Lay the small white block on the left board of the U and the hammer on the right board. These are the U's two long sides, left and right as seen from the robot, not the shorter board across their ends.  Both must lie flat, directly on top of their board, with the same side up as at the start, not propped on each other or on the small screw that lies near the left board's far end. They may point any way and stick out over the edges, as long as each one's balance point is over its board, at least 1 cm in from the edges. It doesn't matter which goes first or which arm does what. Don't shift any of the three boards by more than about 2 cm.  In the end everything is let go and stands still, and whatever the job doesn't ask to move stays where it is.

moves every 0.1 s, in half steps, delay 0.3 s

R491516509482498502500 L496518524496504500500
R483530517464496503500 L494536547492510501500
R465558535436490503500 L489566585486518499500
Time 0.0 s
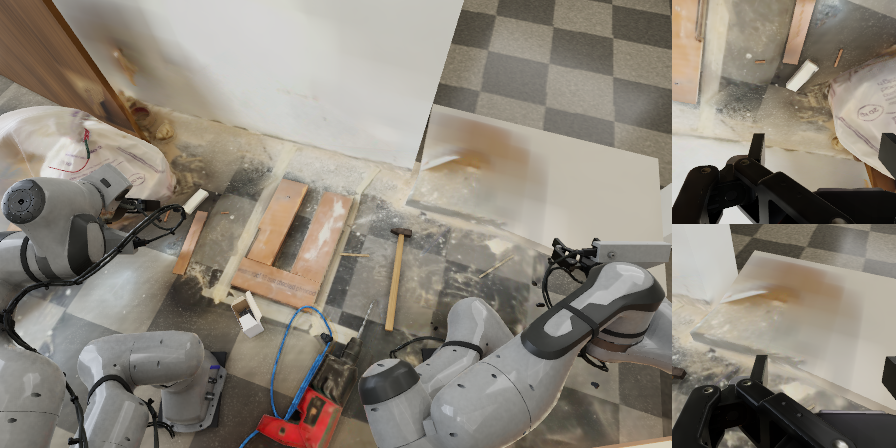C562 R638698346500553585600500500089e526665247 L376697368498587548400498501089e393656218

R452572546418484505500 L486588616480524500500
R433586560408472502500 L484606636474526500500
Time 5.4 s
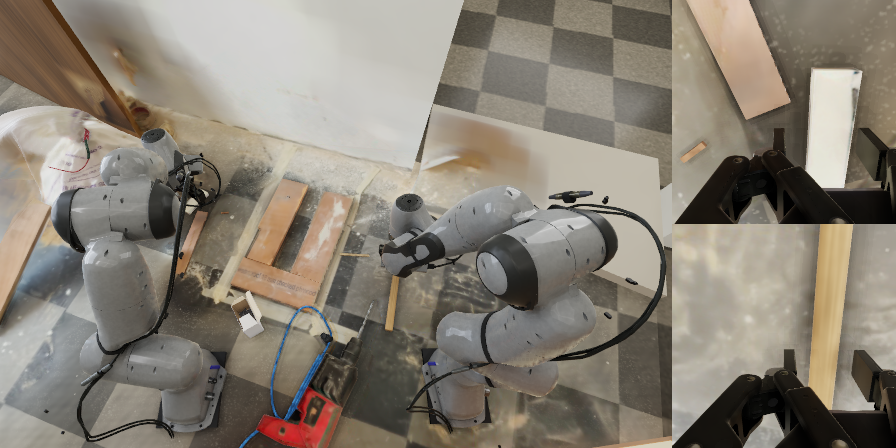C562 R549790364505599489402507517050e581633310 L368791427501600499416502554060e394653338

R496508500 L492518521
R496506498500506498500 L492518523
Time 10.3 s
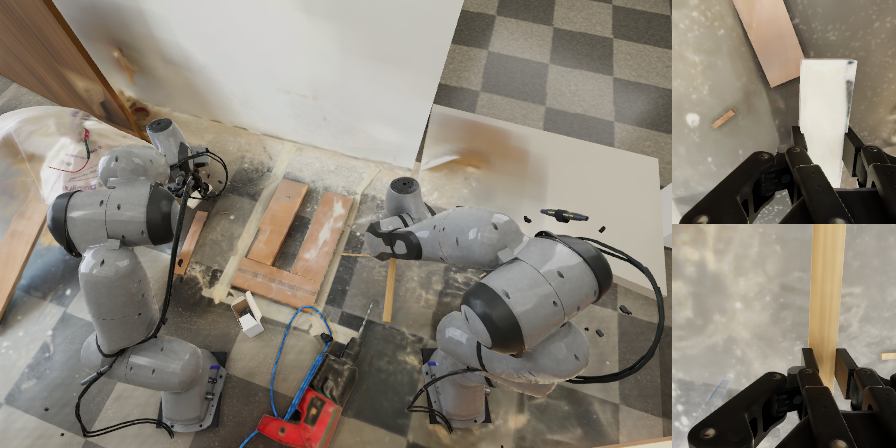C562 R541772369505599489401506514014e571630292 L379780427499600498416500555033e397648332

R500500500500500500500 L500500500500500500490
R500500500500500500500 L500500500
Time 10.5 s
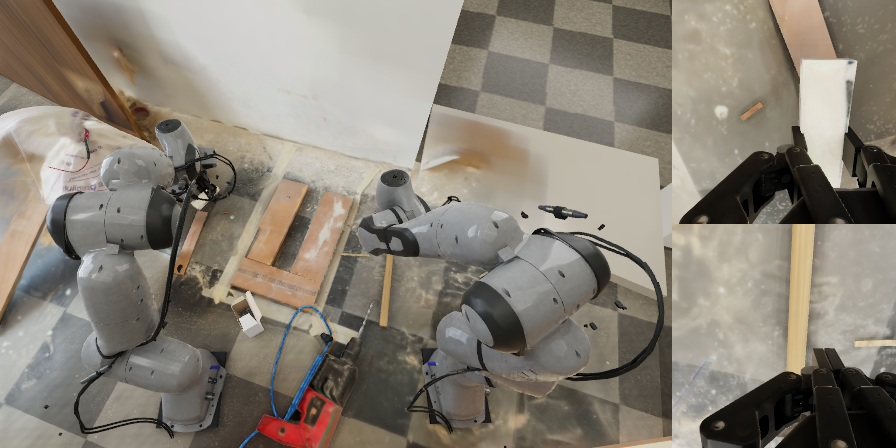C562 R535769372506599490401507511000e572630295 L385779425500600498416501555033e399646329

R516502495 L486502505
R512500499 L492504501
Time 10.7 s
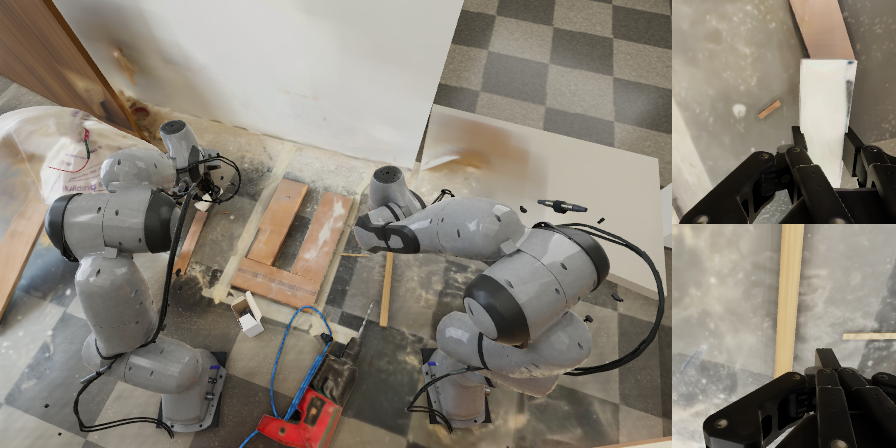C562 R532769373505599490401506510000e572630296 L388778423500600497417501555033e399645329

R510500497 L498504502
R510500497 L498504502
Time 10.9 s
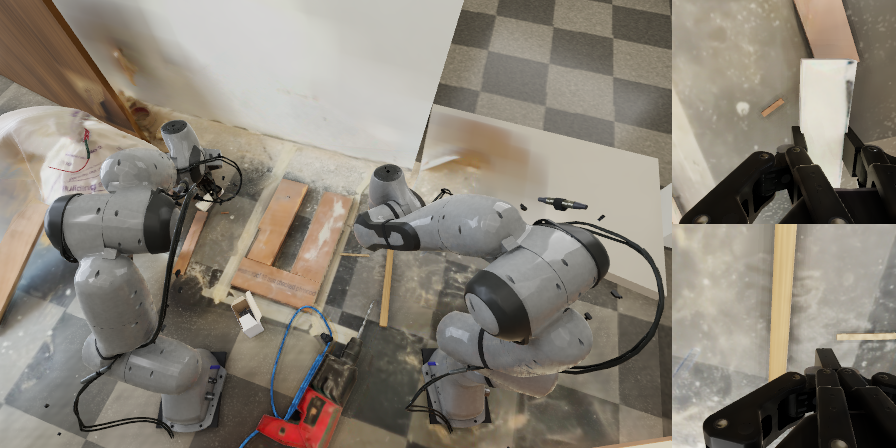C562 R533769373504599489401505511000e572630297 L386778424499600498416501555033e399645329

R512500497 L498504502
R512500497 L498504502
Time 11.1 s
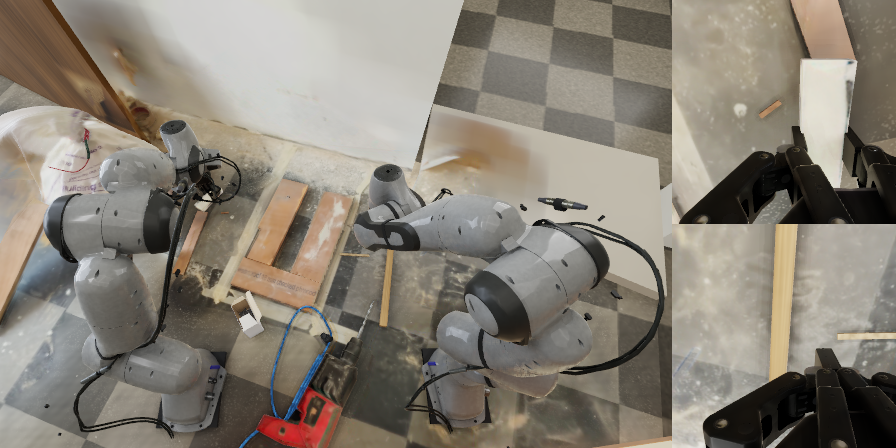C562 R533769373504599489401506511000e572630297 L386778424499600498416501555033e399645329

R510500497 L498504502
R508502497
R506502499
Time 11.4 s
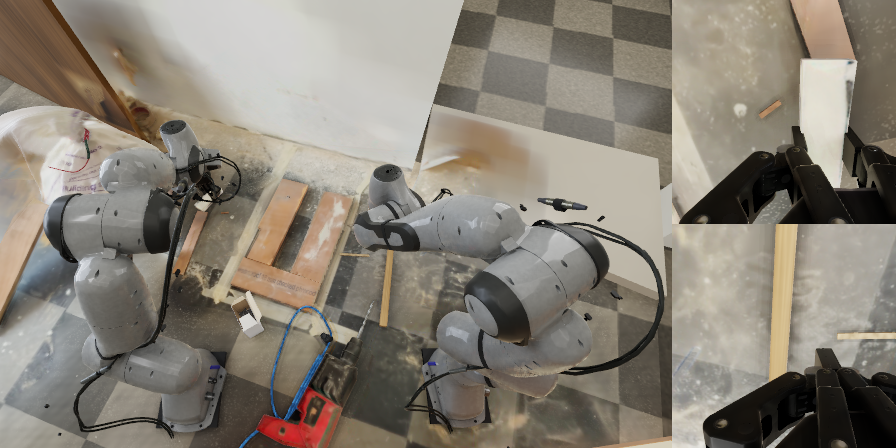C562 R533769373505599490401506511000e572630296 L386778424499600498416501555033e399645329

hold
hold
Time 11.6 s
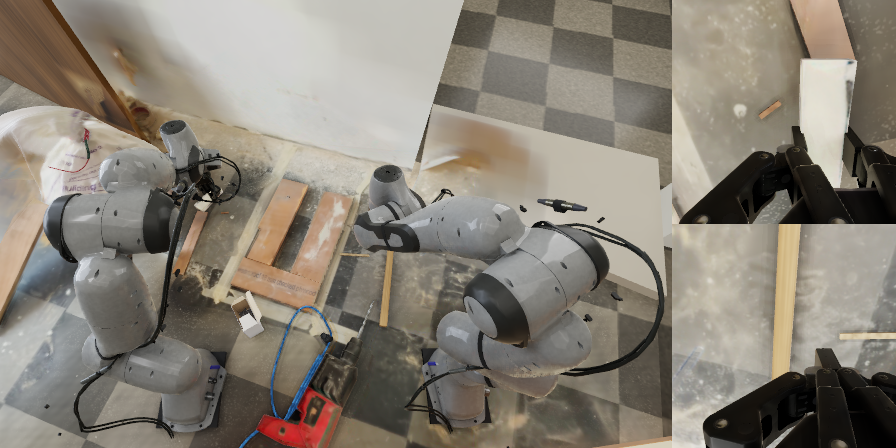C562 R534769373506599490401507511000e572630296 L386778424499600497416501555033e399645329

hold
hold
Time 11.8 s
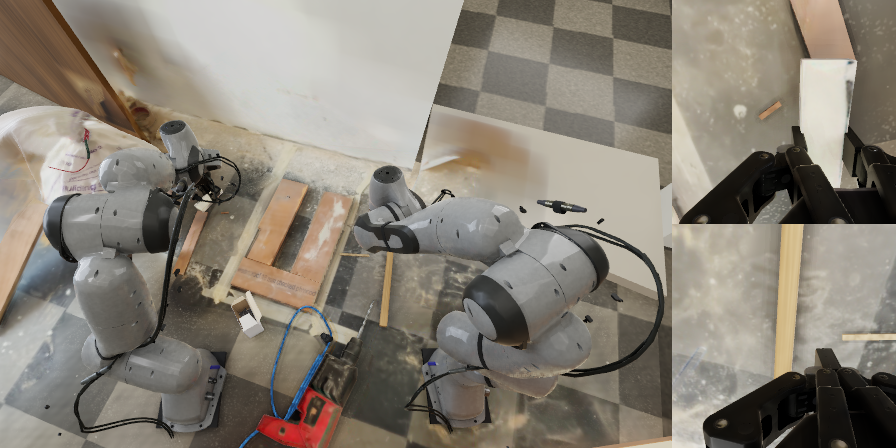C562 R534769372506599490401507511000e572630295 L386778423500600497416501554033e399645329

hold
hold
